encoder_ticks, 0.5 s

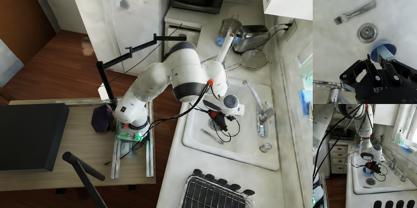R joints -28 28 34 -135 33 177 -60, 571 69 -4, 30 29 -91, -50 86 12, 30. Camera 87 -469 981, 2 54 -84, 100 -4 0
1728,2363,2434,515,2422,4056,1368,30

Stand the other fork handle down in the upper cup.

2112,2338,1994,591,2241,3841,1920,30
